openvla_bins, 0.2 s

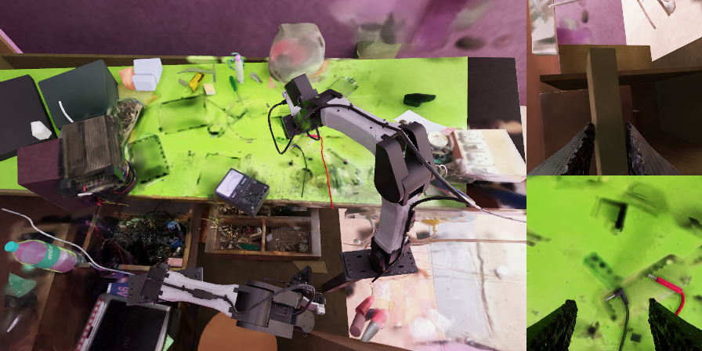R 100 -155 900, -15 4 99, 92 -35 15, 60. L 151 333 947, 52 -57 63, -13 68 72, 28. Camera 839, -2 -46 -89

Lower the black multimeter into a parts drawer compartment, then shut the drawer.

124 146 122 139 139 112 184 128 128 128 128 128 128 0
